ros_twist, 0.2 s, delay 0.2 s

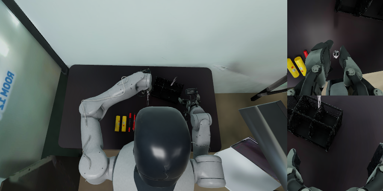R 453 -247 196, 80 13 -59, 15 -99 -1, 121. L 491 27 199, 15 -14 -98, -10 -99 13, 10. Camera 29 35 1310, 36 2 -93, 3 -100 -1

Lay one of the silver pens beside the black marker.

right_twist: {linear: {x: 0.000, y: 0.000, z: 0.000}, angular: {x: 0.00, y: 0.00, z: 0.00}}
right_gripper: {position: 0.121}
left_twist: {linear: {x: -0.179, y: 0.085, z: -0.166}, angular: {x: 0.23, y: 0.74, z: 0.07}}
left_gripper: {position: 0.000}
